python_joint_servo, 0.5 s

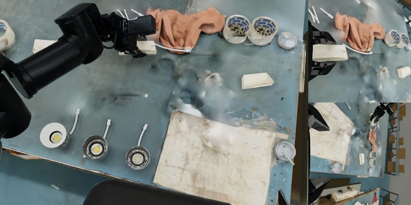R joints 53 -8 -42 -161 -21 52 34, 257 -328 189, 79 23 -57, 28 -96 0, 107. L joints -60 29 -71 -58 12 21 -47, 630 150 70, 33 -44 -84, -94 -21 -26, 47. Camera 129 14 847, 37 6 -93, 22 -98 2
right.servo_j([0.927, -0.138, -0.736, -2.814, -0.361, 0.915, 0.585])
right.gripper.move(0.107)
left.servo_j([-1.054, 0.498, -1.239, -1.017, 0.212, 0.370, -0.816])
left.gripper.move(0.047)

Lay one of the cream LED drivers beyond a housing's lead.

left.servo_j([-1.005, 0.585, -1.205, -1.214, 0.262, 0.556, -0.718])
left.gripper.move(0.001)
